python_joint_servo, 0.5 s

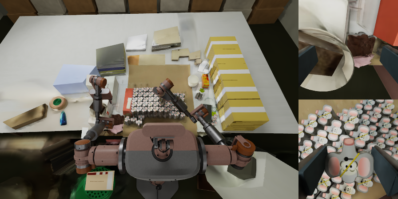R joints 156 -108 -127 -75 8 124 77, 495 -47 215, 40 -14 -90, -56 -82 -12, 52. L joints -127 -88 100 -111 -15 147 -20, 451 412 209, -1 -2 -100, 2 -100 2, 78. Camera -151 39 1281, 50 2 -86, 0 -100 -2
right.servo_j([2.725, -1.887, -2.213, -1.311, 0.137, 2.161, 1.338])
right.gripper.move(0.052)
left.servo_j([-2.217, -1.541, 1.739, -1.937, -0.260, 2.574, -0.351])
left.gripper.move(0.078)

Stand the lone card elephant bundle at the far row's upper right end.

right.servo_j([2.851, -1.888, -2.255, -1.058, 0.201, 2.086, 1.564])
right.gripper.move(0.047)
